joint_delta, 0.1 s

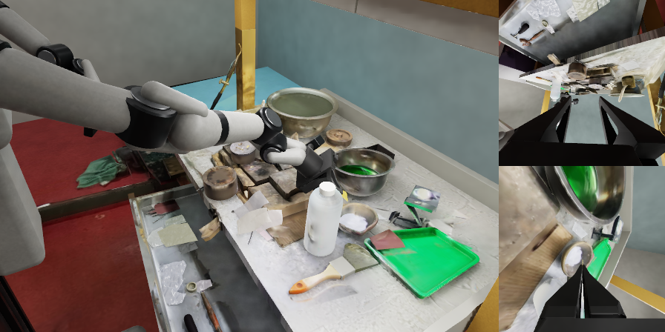R joints -63 11 -66 -42 21 49 -2, 658 -240 297, 62 -38 -69, 51 -47 72, 0. L joints -94 86 -117 -135 -104 -8 -12, 304 140 375, 61 -38 -69, 50 87 -3, 46. Camera 149 -741 839, 39 72 -57, 88 -48 0

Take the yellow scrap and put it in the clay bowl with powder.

R519463535579441463468499 L500500500500500500500502
